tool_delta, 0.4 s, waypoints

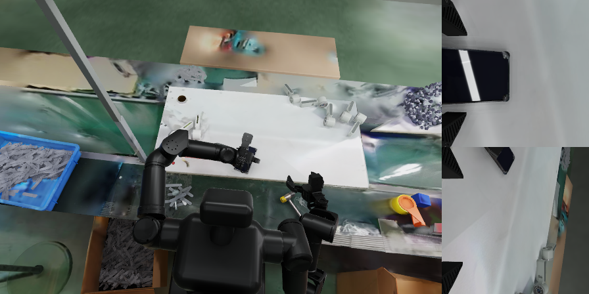R 400 1128 460, -10 56 82, 99 -5 16, 108. L 158 1239 602, 16 90 40, 93 0 -37, 102. Camera 1251, 1 88 47, 100 -1 0

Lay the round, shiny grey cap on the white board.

L501478437502498496501
